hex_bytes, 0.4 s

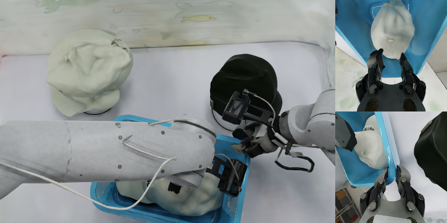R 160 860 186, -59 81 -3, 44 35 83, 21. L 29 834 115, 0 100 0, -35 0 -94, 43. Camera 1034, 0 96 29, 100 0 0

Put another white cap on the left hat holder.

800800800800800800FFF8058038E07FD801803FFF
